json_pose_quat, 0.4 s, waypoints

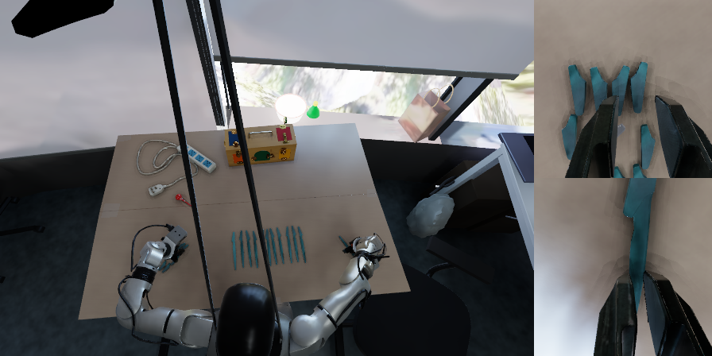R 301 -343 13, 14 11 -99, -58 81 1, 9. L 241 309 23, 28 -18 -94, -53 -85 1, 27. Camera 42 -28 1021, 47 3 -88, 9 -100 1
{"right": {"position": [0.301, -0.343, 0.013], "rotation": [0.081, -0.306, 0.948, 0.030], "gripper": 0.009}, "left": {"position": [0.241, 0.309, 0.023], "rotation": [0.051, 0.947, -0.273, 0.161], "gripper": 0.027}}

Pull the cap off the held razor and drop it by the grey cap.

{"right": {"position": [0.289, -0.297, 0.052], "rotation": [0.047, -0.129, 0.990, 0.011], "gripper": 0.000}, "left": {"position": [0.238, 0.264, 0.054], "rotation": [0.090, 0.911, -0.345, 0.209], "gripper": 0.028}}
